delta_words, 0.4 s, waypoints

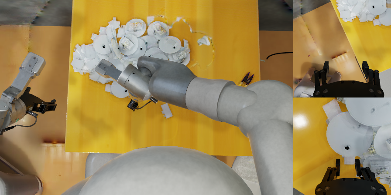R -21 1247 208, 0 100 0, 58 0 82, 31. L -286 1087 189, 16 92 36, 90 1 -44, 69. Camera 1261, 0 99 17, 100 0 0

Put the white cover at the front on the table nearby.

R down 2 ccw 1 close 19 L up 1 tipaway 0
